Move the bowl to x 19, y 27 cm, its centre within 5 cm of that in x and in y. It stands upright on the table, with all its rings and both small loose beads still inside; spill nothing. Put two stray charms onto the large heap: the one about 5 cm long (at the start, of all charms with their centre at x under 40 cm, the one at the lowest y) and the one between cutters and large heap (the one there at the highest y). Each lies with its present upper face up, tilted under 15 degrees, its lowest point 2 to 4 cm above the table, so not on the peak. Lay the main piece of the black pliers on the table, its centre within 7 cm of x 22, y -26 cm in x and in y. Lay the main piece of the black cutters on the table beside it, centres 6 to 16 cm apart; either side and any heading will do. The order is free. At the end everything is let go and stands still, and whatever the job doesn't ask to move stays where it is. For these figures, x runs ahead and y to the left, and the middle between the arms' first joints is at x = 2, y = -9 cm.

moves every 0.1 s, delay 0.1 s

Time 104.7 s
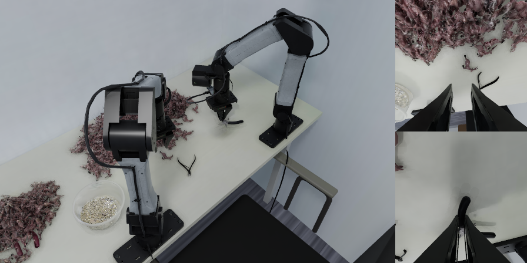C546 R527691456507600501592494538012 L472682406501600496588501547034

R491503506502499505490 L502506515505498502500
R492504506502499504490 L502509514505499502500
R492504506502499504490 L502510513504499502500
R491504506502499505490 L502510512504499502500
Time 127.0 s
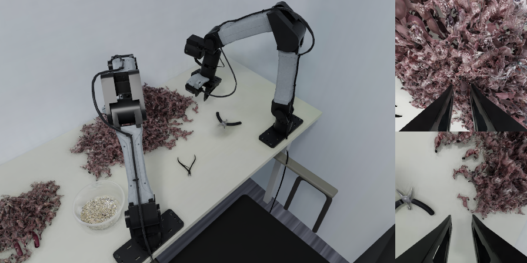C546 R504679473476596487416487553036 L444689444498600499464500593029

L501504498498500499492
L501504498498500499492
L501504498498500499492
L501504498498500499492
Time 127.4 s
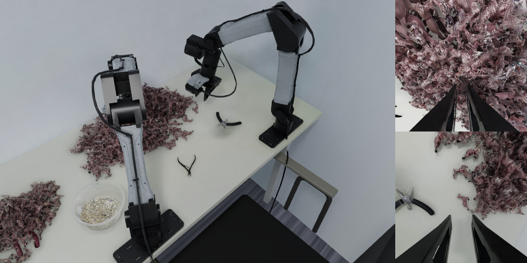C546 R504679473476596487416487553036 L444689445498600499464500593019

L501504498498500499492
L501503498498500499495
L501503498498500499506
L501503498
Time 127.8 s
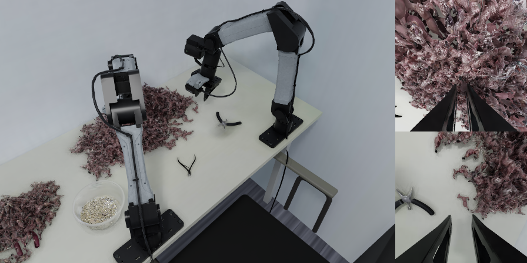C546 R504679473476596487416487553036 L444689445498600499464500593019

L501503498
L501503499
L501503499
L501502498
L501502498
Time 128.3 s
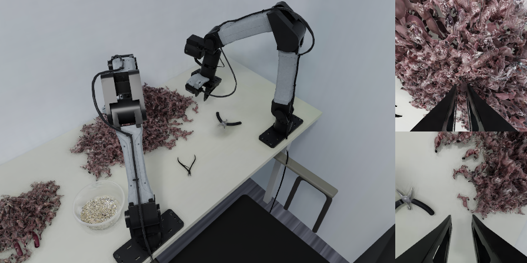C546 R504679473476596487416487553036 L444689444498600499464501593019

L501502499
L501503498
L501502498
L501502499
L501502498
L500502498
L501502499
L501502498
L501503498
L500502498
L501502499
L501503498
L501502499
L501502499
L501502499
L500502498
L501502499
L501502499
L501502499
R497503501498498499500 L500495499
R494505501496495497500 L499487499
R490509502493492495496 L491479500
R491516500489490491500 L485471501
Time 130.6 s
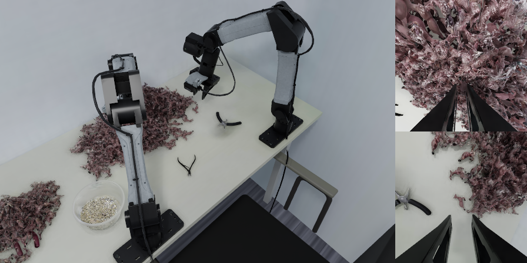C546 R501677474474596487416484551036 L444689445499600497464502593019

R502519496489492490500 L486475500
R509517494490493490500 L482488496
R512513492491495490500 L480501493
R509512493492495491500 L479506496
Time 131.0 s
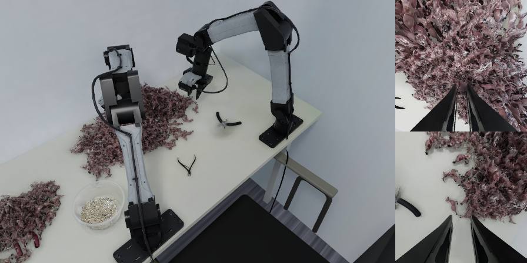C546 R497679476477595480412488546033 L441683447498600499463500593019

R510513494492497491500 L484502497
R514513493493498491500 L490500498
R515512493494499492500 L494499499502502500500
R514511493494499492500 L495502499
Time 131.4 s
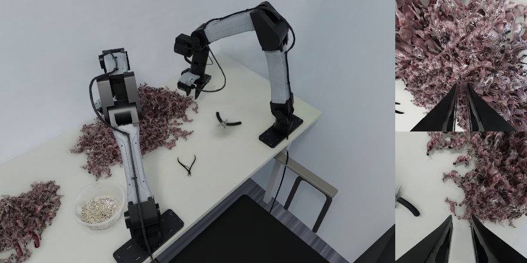C546 R496680476479595478410490544033 L437686446499600496463503593019

R513511493494499492500 L495503499
R513511494494499492500 L494504501503502501500
R513511494495500492500 L493503504504502501500
R513511494495500492500 L493504504504502501500
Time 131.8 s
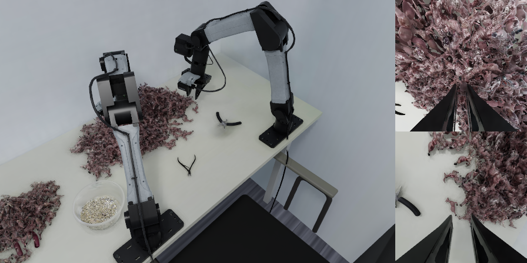C546 R496680475479595478410491543033 L438689445500600494463505593019

R513512494495500492500 L493502505504502501500
R513512494495500492500 L493501504504502501500
R513512494495500492500 L493499504504502501500
R513512494495500492500 L493499504504502501500
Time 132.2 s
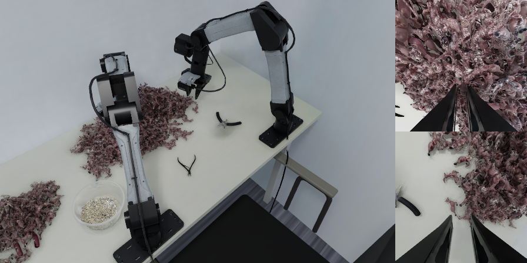C546 R496680475479595478410491543033 L438690445500600494463505593019

R513512494495500492500 L493499504504501501500
R512510495495500493500 L493499504504501501500
R509506496496500495500 L493499504504501501500
R506502498498500498500 L493499504504501501500
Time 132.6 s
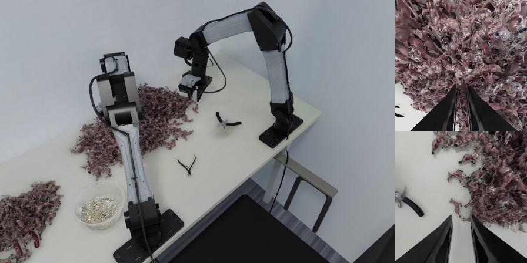C546 R498682474484595475410497543033 L438690445500600494463505593019

R503501498 L493499504504501501500
R502501498 L494499504504501501500
R502501498 L494499504504501501500
R502501498 L494499504504501501500
R502501498 L493499504504501501500
R502501499 L494499504504501501500
R502501499 L494499504504501501500
R503501499 L494499504504501501500
R503501499 L494499504504501501500
R503501499 L494499504504501501500
R503501499 L494499504504501501500
R503501499 L494499504504501501500
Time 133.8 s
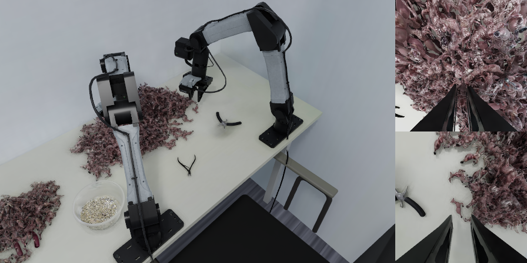C546 R498682474485595474410498543033 L438690445500600495464505593019

R502501499 L494499504504501501500
R503501499 L494499504504501501500
R502501499 L494499504504501501500
R502501499 L494499504504501501500
R502501499 L494499504504501501500
R503503499 L494499504504501501514
R503506498 L494499504503501501509
R503509499 L493499505504501501500
R501510500 L493499507505500501500
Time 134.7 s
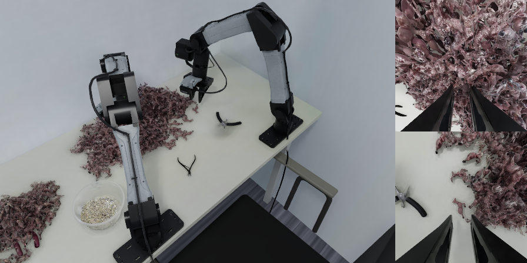C546 R500684474486595473410500543033 L438690444500600493464506593029

R499511501501500501495 L493491507505500501500
R496512503501501502495 L493483505504500501500
R493511504502501503500 L493477506505500502500
R491510505502500504500 L493473505505501501500
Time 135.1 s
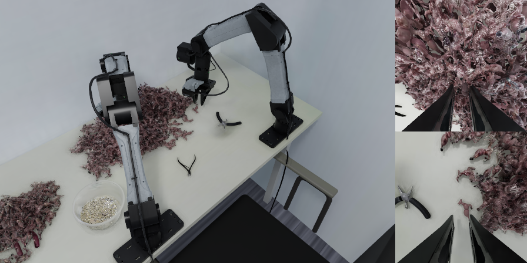C546 R502686472489595471410503543029 L438689445500600495464505593028

R491509505502500504500 L495474500
R491508505502500504500 L496475496
R492507505502500503500 L497476494
R492506505502500503500 L497480494
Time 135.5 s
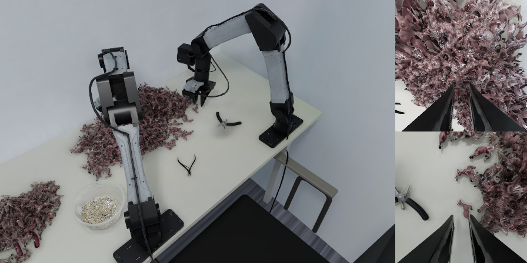C546 R502687472488595472410502543029 L437685447499600498464502593028

R492507505502500503500 L497480494
R492507505502500503500 L497479494
R492508504502500503500 L497477495
R492507504502500503500 L497478495
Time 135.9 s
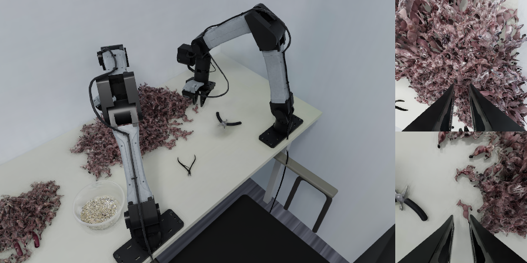C546 R502688473488595472410501543029 L437683446499600497464502593028

R492506504502500503500 L497481495
R492506504502500503500 L497484495
R493506504 L497486495
R494505504 L497487496
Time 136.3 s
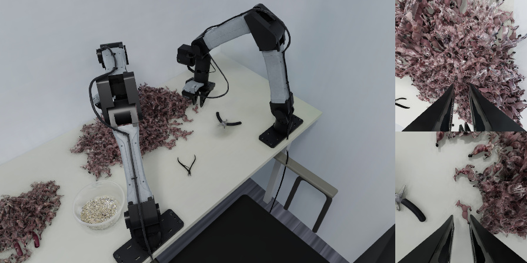C546 R501689473487595472410501543029 L437681446499600497464502593028

R495503503 L497487496
R495503503 L497487496
R495503503 L497487496
R495503503 L497487496
R495503503 L497487496
R495503503 L497487496
R495503503 L497487496
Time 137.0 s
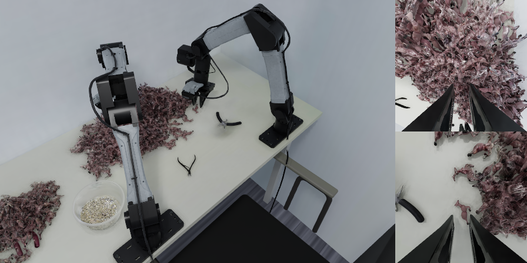C546 R501689473487595472410500543029 L437681446499600497464502593028

R496502502 L497487497
R497501502 L498488499
L500489500
L500490500
